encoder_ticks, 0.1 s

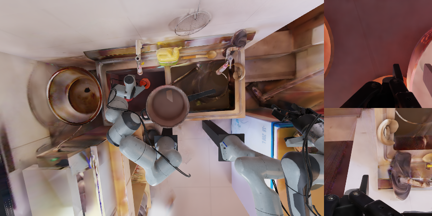R joints -3 -62 -8 -160 -3 127 -8, 351 -324 671, 47 1 -88, 1 100 2, 88. L joints 43 69 -11 -92 58 148 -55, 488 599 60, -17 24 -95, -60 74 30, 30. Camera 436 202 1314, -12 8 -99, -5 -100 -8
2011,1346,1958,222,2010,3491,1957,88,2533,2831,1918,1001,2712,3728,1420,30

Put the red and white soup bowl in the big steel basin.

2011,1346,1958,222,2010,3491,1957,88,2535,2851,1917,1029,2715,3730,1440,0
